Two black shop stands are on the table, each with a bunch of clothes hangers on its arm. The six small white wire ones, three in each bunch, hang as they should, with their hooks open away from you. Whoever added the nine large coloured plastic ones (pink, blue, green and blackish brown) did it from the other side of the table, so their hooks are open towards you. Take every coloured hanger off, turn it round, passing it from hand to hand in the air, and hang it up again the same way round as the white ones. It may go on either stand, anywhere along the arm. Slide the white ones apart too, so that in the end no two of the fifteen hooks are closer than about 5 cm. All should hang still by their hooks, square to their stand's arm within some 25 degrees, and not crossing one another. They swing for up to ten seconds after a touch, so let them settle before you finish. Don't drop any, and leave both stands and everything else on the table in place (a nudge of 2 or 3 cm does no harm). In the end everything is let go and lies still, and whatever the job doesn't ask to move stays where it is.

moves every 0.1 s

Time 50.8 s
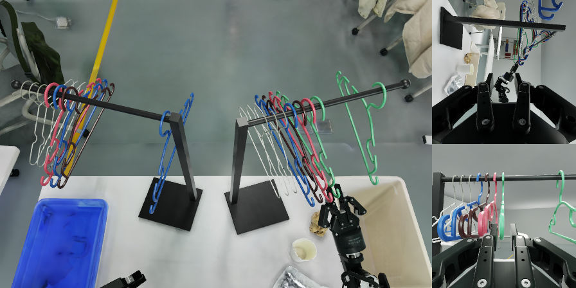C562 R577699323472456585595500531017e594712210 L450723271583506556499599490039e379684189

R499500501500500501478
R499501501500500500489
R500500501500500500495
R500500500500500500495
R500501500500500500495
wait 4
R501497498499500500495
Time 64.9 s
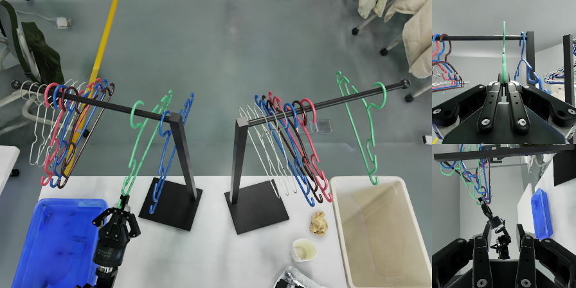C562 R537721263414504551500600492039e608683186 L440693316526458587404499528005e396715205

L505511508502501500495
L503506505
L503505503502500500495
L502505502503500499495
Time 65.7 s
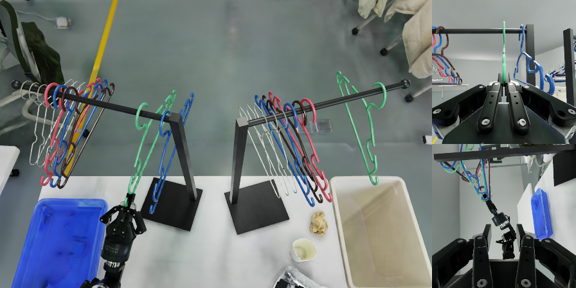C562 R537721263414504551500600492039e608683186 L442699319525455586404499528005e401719209

L501504501
L502503501
hold
hold
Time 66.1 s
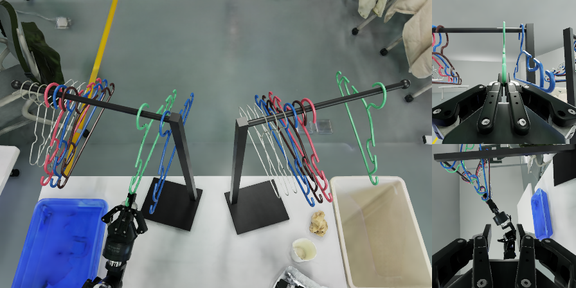C562 R537721263414504551500600492039e608683186 L442700319525454585404499528005e402720209

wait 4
L504504501502499498495
L509509502503497497495
L507510502501498497495
L502506501
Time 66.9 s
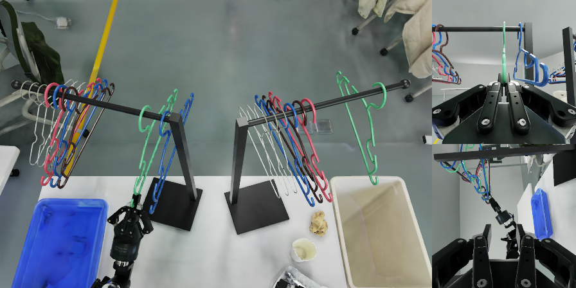C562 R537721263414504551500600492039e608683186 L445703320522451584403501526005e406722210

L499503500500500499517
L500501500500500500517
L500500500500500500513
hold
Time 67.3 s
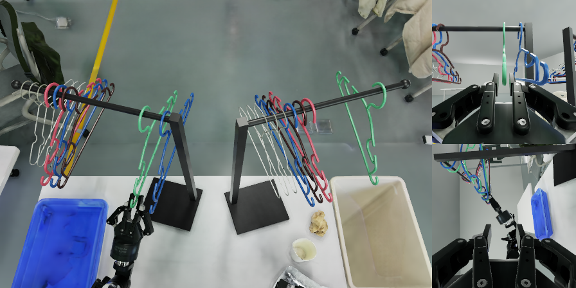C562 R537721263414504551500600492039e608683186 L445703319522451584403501526021e406722210

hold
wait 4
L498503497
L497505493
L495512482
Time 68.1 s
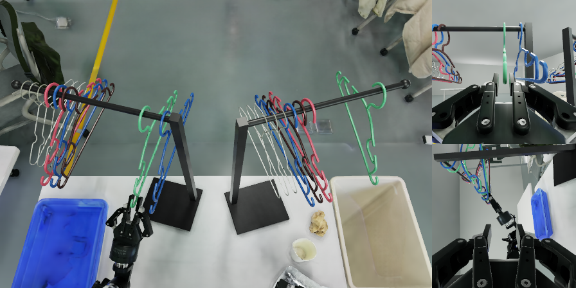C562 R537721263414504551500600492039e608683186 L444704317522450584403501526021e406722209

L495516473
L482513482498499500500
L469506495
L470500501499499501500
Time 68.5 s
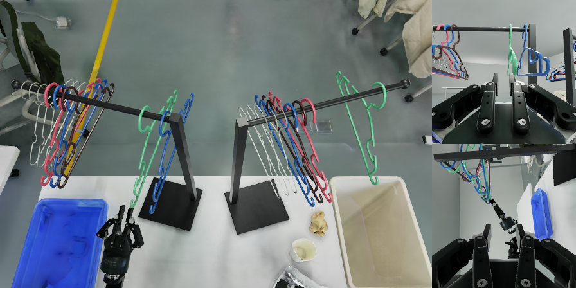C562 R537721263414504551500600492039e608683186 L436707312521451585403502525021e402719203

L471499503498499502500
L467497505e487490497
L465496505499499501500e489491498
L466499506
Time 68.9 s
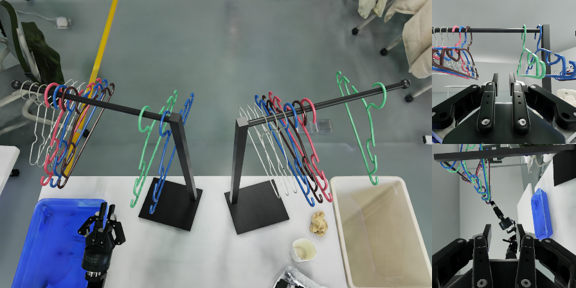C562 R537721263414504551500600492039e608683186 L423706314520453586403502524021e397715203

L464498507498498501500
L465495507
L466496507e495495503
L467496508500499501500e499499503
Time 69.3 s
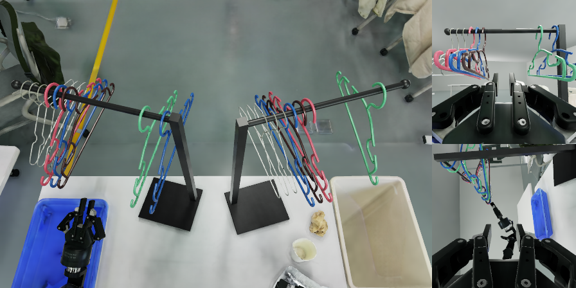C562 R537721263414504551500600492039e608683186 L409704317520454587403501523021e392712205

L472498507
L480498505500499500500
L483498504
L485498504e503503502
